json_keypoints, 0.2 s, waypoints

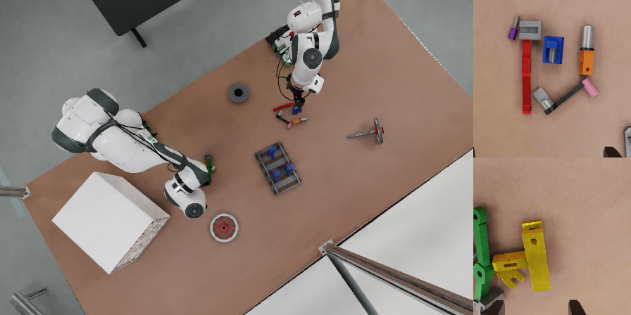R 314 -364 147, -43 11 -90, -43 -90 9, 48. L 259 241 260, -1 0 -100, 97 -24 -1, 89. Camera 547 -258 1466, -16 9 -98, 56 83 -1
{"right": {"points": [365.2, -378.0, 254.4, 328.1, -333.8, 143.8, 299.0, -395.0, 150.0]}, "left": {"points": [259.6, 240.3, 380.3, 312.0, 227.3, 260.0, 205.9, 254.0, 260.7]}}

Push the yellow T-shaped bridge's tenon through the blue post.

{"right": {"points": [384.1, -388.9, 215.3, 338.3, -336.8, 111.6, 315.3, -400.9, 112.0]}, "left": {"points": [259.8, 240.2, 380.4, 312.2, 227.1, 260.1, 206.2, 253.9, 260.7]}}
